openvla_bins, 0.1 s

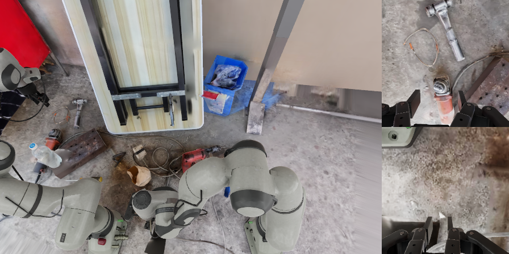R -187 445 1121, -4 51 86, 22 -84 50, 25. L -796 -126 1215, 2 51 86, 95 25 -17, 60. Camera 1240, -1 -51 -86

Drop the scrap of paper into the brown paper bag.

128 130 132 128 128 128 74 128 128 128 128 128 128 174
